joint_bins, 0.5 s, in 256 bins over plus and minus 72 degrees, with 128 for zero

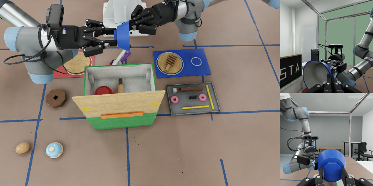R joints 39 -54 75 29 116 27, 433 -36 349, 1 100 0, 100 -1 0, 44. L joints -21 -117 -96 -189 -80 -14, 390 7 350, 41 -91 -1, -91 -41 0, 4. Camera 844 2 810, -41 7 -91, 6 100 4

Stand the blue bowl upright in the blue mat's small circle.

128 128 128 128 128 128 193 128 128 128 129 128 128 0
